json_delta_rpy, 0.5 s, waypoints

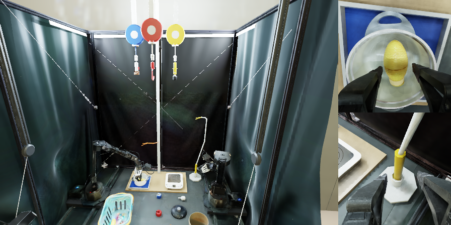R 286 -368 137, 68 59 -44, 66 -75 2, 47. L 193 162 50, 3 -16 -99, -98 -17 0, 46. Camera -999 -168 1026, 96 6 -28, 6 -100 1

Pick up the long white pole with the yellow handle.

{"right": {"position": {"x": 24.5, "y": 24.9, "z": -22.4}, "rotation": {"roll": 1.8, "pitch": 1.0, "yaw": -1.2}, "grip": 0.79}, "left": {"position": {"x": -1.3, "y": 6.1, "z": 37.5}, "rotation": {"roll": 0.7, "pitch": -0.6, "yaw": 0.0}, "grip": 0.76}}
